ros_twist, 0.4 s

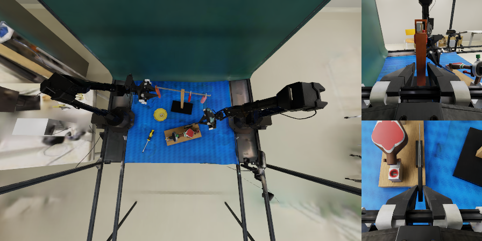R -19 -143 54, -19 69 -70, 97 25 -1, 8. L 135 158 213, -17 -98 11, -99 17 0, 18. Camera -158 7 802, 20 0 -98, 1 -100 0

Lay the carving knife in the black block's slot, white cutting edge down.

right_twist: {linear: {x: 0.000, y: 0.000, z: 0.000}, angular: {x: 0.00, y: -0.01, z: 0.00}}
right_gripper: {position: 0.000}
left_twist: {linear: {x: 0.000, y: 0.002, z: 0.002}, angular: {x: 0.00, y: 0.00, z: 0.00}}
left_gripper: {position: 0.006}
